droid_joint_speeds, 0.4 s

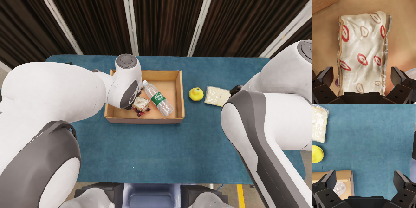R joints 0 -41 -1 -153 -1 112 45, 330 -255 319, -1 0 -100, -100 0 1, 85. L joints -17 17 0 -136 3 153 -131, 480 103 66, -1 2 -100, 91 -41 -2, 85. Camera 157 -6 855, 36 0 -93, 4 -100 1

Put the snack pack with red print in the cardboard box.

[0.00, 0.00, 0.00, 0.00, 0.00, 0.00, 0.00, 0.00, -0.01, -0.15, 0.01, -0.01, -0.01, -0.13, 0.01, 0.00]
